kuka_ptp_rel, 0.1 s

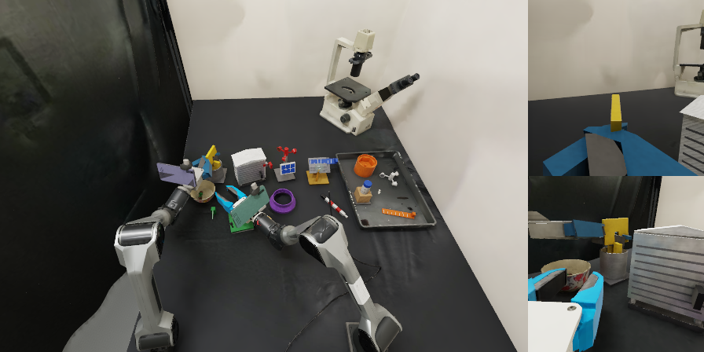R joints 41 135 -68 -5 -63 139, 495 170 61, 69 72 -8, 73 -69 -2, 40. L joints 9 123 -63 32 -63 114, 613 234 154, 93 -34 10, -35 -94 1, 9. Camera -112 -6 858, 66 1 -75, 1 -100 -1

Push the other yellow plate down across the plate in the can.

R: GRIP(39.6)
L: PTP_REL {A1 0.01, A2 0.35, A3 -0.01, A4 -0.08, A5 -0.30, A6 0.18}
L: GRIP(0.0)
